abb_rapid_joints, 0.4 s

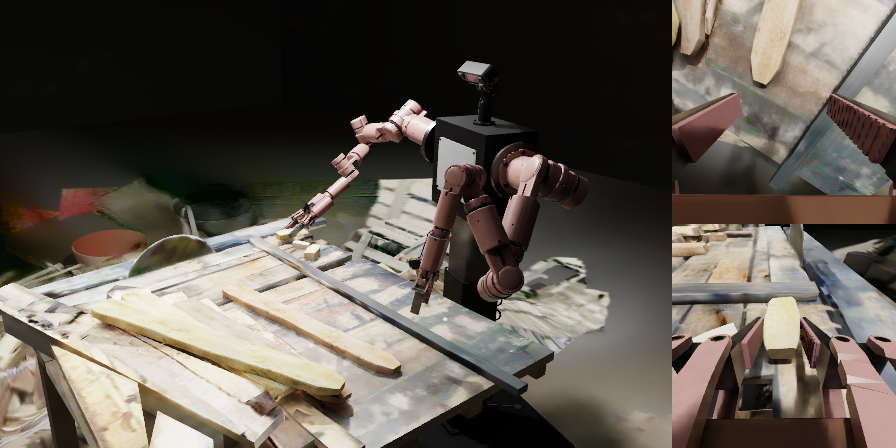R joints -126 26 105 -133 18 36 58, 457 -430 37, 83 22 -50, 26 -97 0, 37. L joints -120 -65 101 -139 -50 137 -20, 385 440 141, 24 0 -97, -66 -73 -17, 81. Camera 1027 1613 838, -32 -88 -34, -94 34 0
T_ROB_R: MoveAbsJ [-125.9,26.2,105.5,-133.3,17.6,36.0,58.4], vmax, fine, tool0;
T_ROB_R: g_MoveTo 37.4;
T_ROB_L: MoveAbsJ [-119.7,-65.2,101.3,-139.4,-49.9,136.7,-19.7], vmax, fine, tool0;
T_ROB_L: g_MoveTo 81.3;

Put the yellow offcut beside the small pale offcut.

T_ROB_R: MoveAbsJ [-125.4,27.0,104.3,-132.4,16.9,35.0,57.9], vmax, fine, tool0;
T_ROB_R: g_MoveTo 0.0;
